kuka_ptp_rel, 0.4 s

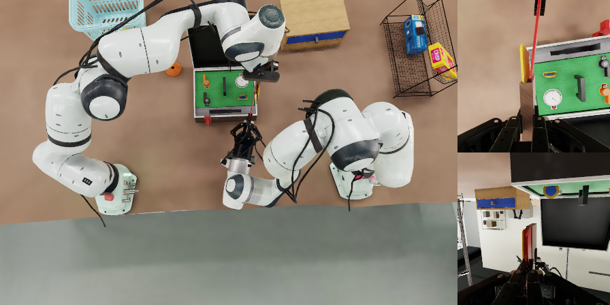R joints 78 36 25 -118 -76 63 -23, 184 -78 202, 96 -27 8, 27 96 -1, 4. L joints -34 42 -45 -73 34 104 110, 343 -121 251, 7 -1 -100, 16 99 0, 17. Camera -156 16 1217, 20 0 -98, -6 -100 -1

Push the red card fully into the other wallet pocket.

R: PTP_REL {A1 -0.04, A2 -0.06, A3 0.03, A4 0.04, A5 0.08, A6 0.04, A7 -0.14}
R: GRIP(0.4)
L: GRIP(0.3)
